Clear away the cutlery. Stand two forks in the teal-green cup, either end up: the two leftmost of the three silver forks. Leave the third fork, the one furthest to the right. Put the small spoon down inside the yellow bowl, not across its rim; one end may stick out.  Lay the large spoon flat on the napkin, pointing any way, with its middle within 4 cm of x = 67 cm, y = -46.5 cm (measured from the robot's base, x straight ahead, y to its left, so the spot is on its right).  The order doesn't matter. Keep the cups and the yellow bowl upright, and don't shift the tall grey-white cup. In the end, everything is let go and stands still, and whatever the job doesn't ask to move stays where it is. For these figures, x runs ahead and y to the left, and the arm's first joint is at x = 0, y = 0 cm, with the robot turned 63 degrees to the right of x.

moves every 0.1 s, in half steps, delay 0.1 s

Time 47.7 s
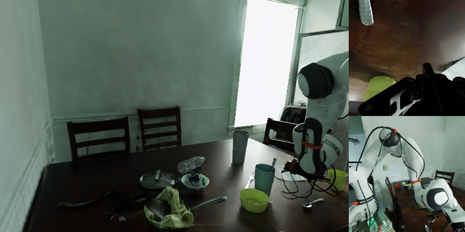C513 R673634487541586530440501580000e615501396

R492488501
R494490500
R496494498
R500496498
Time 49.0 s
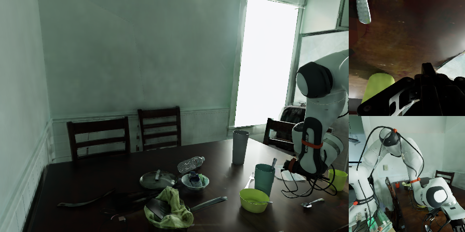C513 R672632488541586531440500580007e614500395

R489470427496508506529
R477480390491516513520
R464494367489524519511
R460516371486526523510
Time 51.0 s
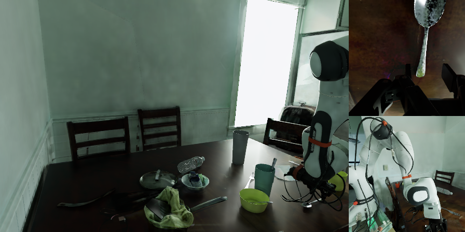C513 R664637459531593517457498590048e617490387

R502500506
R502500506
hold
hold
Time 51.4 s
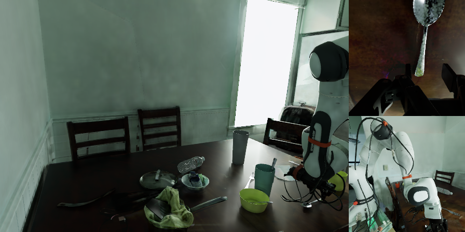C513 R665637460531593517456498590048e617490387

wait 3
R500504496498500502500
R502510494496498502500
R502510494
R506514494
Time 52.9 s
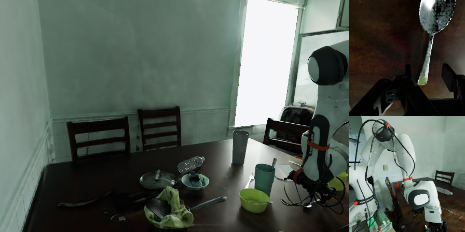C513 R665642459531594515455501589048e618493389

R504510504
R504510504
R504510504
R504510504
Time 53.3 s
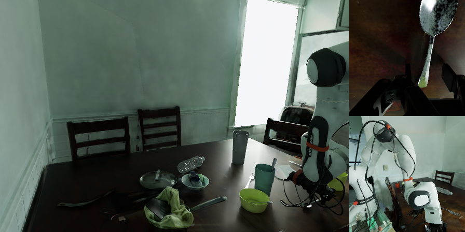C513 R665643459531594515455501589048e617494390

R504510504
R504510504
R504514504
R504516504
R504518502
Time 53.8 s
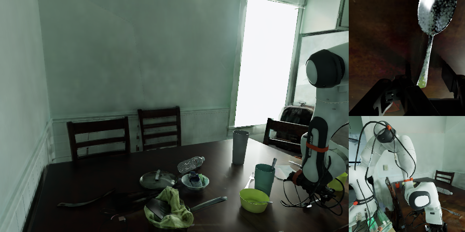C513 R665644460531594515455500589048e617495391

R504520502
R504522502
R500500500
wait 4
R502500498500500500460
R500500498500500500460
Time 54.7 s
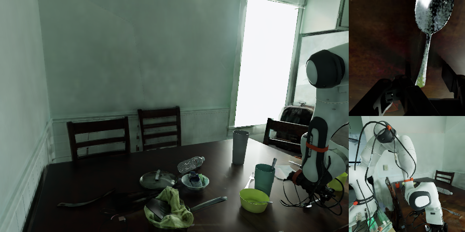C513 R665644461531594516455500589047e618495391

R500500500
R500500500500500500510
R500502500500500500519
R498502500500500500523
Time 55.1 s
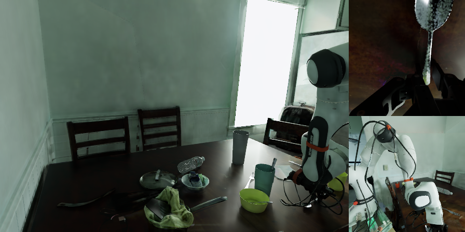C513 R666643461531594516455500589023e618494391

R500502500500500500520
R500500500500500500511
hold
hold
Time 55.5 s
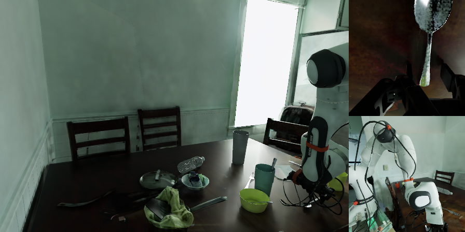C513 R665643461531594516455500589045e618495391

hold
R502500500500500500460
R502500500500500500460
R502500500500500500460
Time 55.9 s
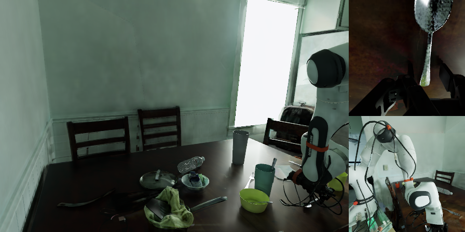C513 R665643461531594516455500589037e618495391

R500500500500500500468
R498502498500500500477
R498502498500500500478
R498502498500500500478
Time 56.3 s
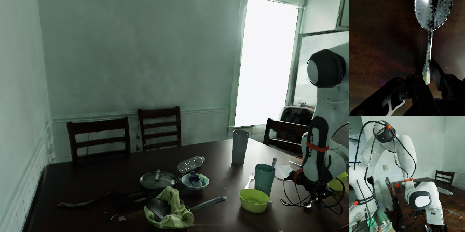C513 R666643461531594516455500589022e618494391

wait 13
R498488502
R500476504
R504452534500492500490
R510430565500486500490
R521424614500476500490
R533426646498468500490
R535442671498464500490
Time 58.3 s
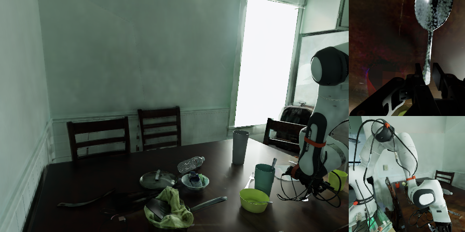C513 R665638471529594519447499585022e622494390

R534460681498462498490
R524482684498462498490
R514500685498462498490
R510508681498464498490
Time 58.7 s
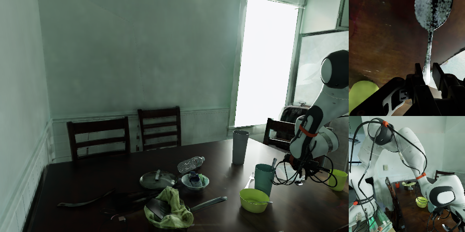C513 R667632494524594524431499573022e631499393

R513508675498466498490
R518506657498472498490
R521504644498478498490
R522502620500488498490
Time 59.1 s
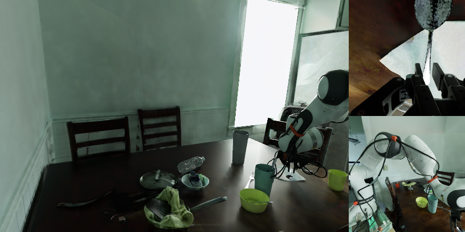C513 R664635516520594527420500559022e635514401

R523500602500494498490
R523498578
R522496562
R523492544
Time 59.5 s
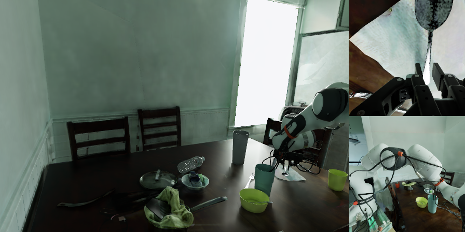C513 R664638528519594528417500556022e637527405

R522488531
R521482523
R519478517
R517474513
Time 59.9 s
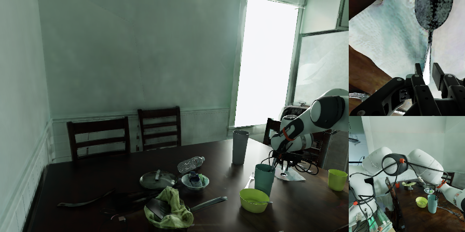C513 R665640531519594529417500556022e637532406

R515474511
R515474509
R514478507
R510486505
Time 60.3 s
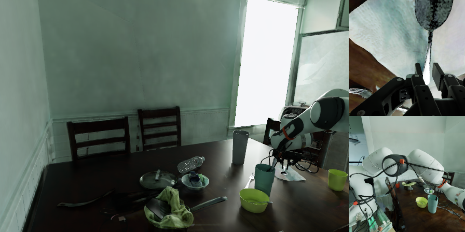C513 R666638533519594528417500556022e637533406

R506494500
R504500498
hold
hold
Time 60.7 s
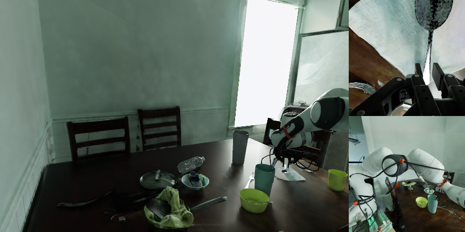C513 R667637533520594528417501556022e637533406

hold
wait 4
R500508500
R500516502
R502526504
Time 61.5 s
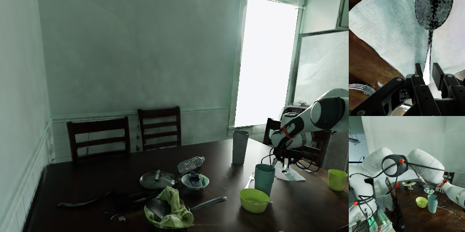C513 R667637533519594528417501556022e637534406

R503532508
R503528510
R503522512
R501512512
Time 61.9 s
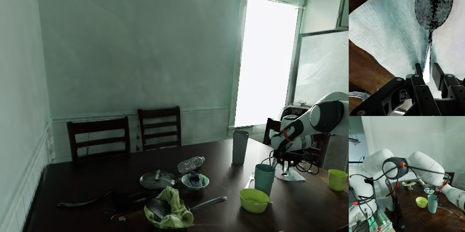C513 R667641533519594527417501556022e638536407

R501504510
R499502508
R500502506
R500502506502500500518
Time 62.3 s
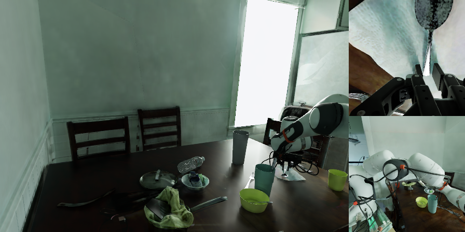C513 R668642533519594527417501556022e638538407

R500502504502500500518
R500502504502500500518
R500502504502500500511
hold
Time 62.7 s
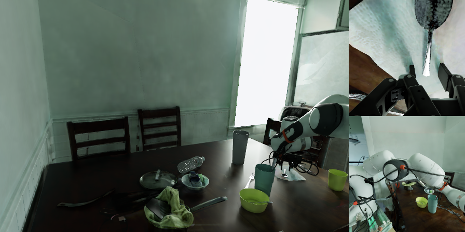C513 R668642533519594528417500556039e638538407

hold
hold
hold
hold
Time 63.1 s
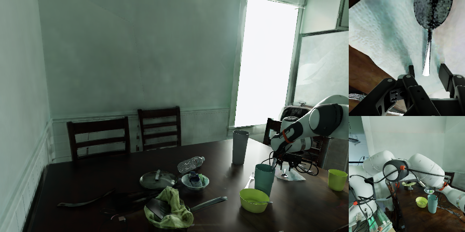C513 R668643534519594528417500556040e638539407

hold
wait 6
R498488496
R496474494
R481448485
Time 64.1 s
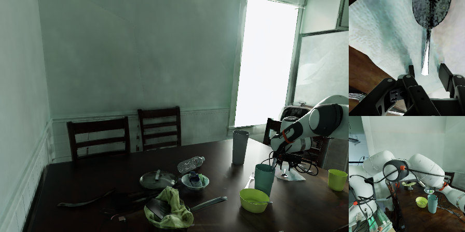C513 R667642534519594529417499556040e637538407

R466424474
R435416454486500505500
R412416436475500512500
R393436421465500520508
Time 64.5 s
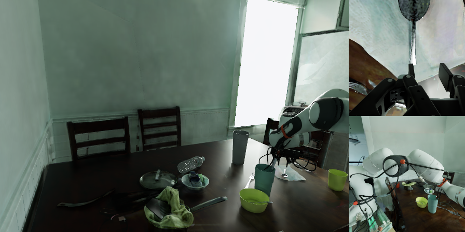C513 R662635535518594529416499555040e636533407

R381452416458498523508
R377482418456496525506
R377504426454496525500
R380518436463496522500
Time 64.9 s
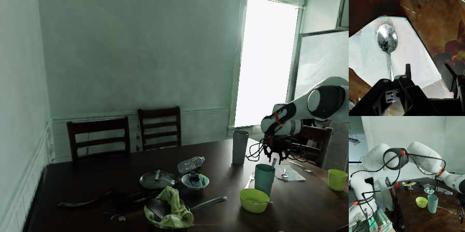C513 R645629526506599511416499555048e632525406

R383526450469496516500
R388532461481498511500
R394534465488500505500
R410534468492502501500
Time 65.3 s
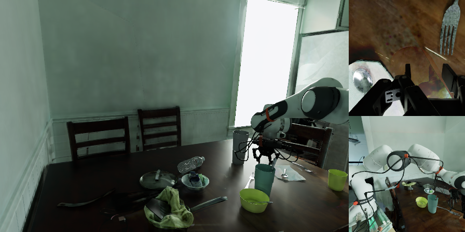C513 R626633519498600498415499552049e627527407

R424530467494504500500
R450522475496506500500
R471516480498506500500
R491508485500506500500
